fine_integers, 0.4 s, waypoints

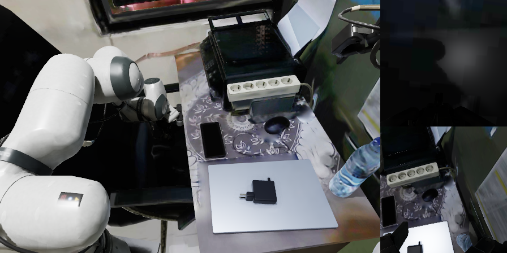R 351 -236 407, 50 1 -87, -1 -100 -2, 89. L 621 317 -248, -7 -8 -99, -97 -22 9, 0. Camera -101 -4 712, 64 18 -75, 17 -98 -9
35139,-23610,40681,-30170,249,-8095,8920,62135,31667,-24761,23777,-18897,-98,38

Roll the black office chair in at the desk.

35140,-23613,40681,-30170,249,-8096,8920,62167,31485,-24735,23785,-18884,-109,31
